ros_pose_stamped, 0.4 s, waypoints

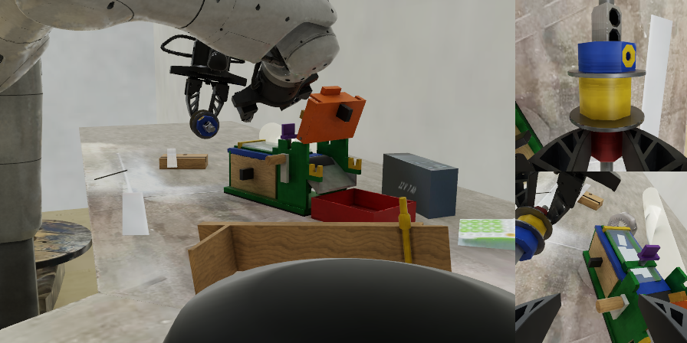R 430 -165 208, 16 86 -49, 96 -2 28, 64. L 350 -19 183, -17 0 -99, -98 9 17, 26. Camera 49 -1060 294, 37 91 -19, 93 -37 0
right_pose: {position: {x: 0.4297, y: -0.1647, z: 0.2077}, orientation: {x: -0.568, y: -0.650, z: -0.435, w: 0.255}}
right_gripper: {position: 0.0641}
left_pose: {position: {x: 0.3502, y: -0.0189, z: 0.1827}, orientation: {x: 0.672, y: -0.736, z: -0.057, w: 0.064}}
left_gripper: {position: 0.0259}

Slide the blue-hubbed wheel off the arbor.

right_pose: {position: {x: 0.3660, y: -0.1389, z: 0.1751}, orientation: {x: -0.526, y: -0.657, z: -0.498, w: 0.207}}
right_gripper: {position: 0.0648}
left_pose: {position: {x: 0.3503, y: -0.0187, z: 0.1826}, orientation: {x: 0.672, y: -0.736, z: -0.058, w: 0.064}}
left_gripper: {position: 0.0093}
